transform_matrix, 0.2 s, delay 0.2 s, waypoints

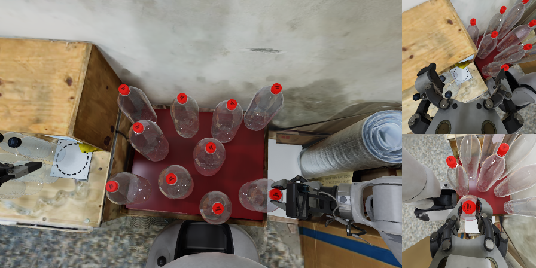R 249 -149 350, 6 77 -64, 100 -7 0, 31. L 320 442 466, 66 -39 -64, -50 -87 1, 121. Camera 227 38 974, 27 1 -96, 5 -100 0
right matrix: 0.043 0.997 0.056 0.249 0.639 -0.071 0.766 -0.149 0.768 0.003 -0.641 0.350; gripper: 0.031
left matrix: 0.560 -0.499 0.661 0.320 -0.315 -0.866 -0.388 0.442 0.767 0.009 -0.642 0.466; gripper: 0.121

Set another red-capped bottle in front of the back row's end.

right matrix: 0.115 0.984 0.138 0.295 0.631 -0.180 0.755 -0.152 0.767 0.000 -0.641 0.350; gripper: 0.017
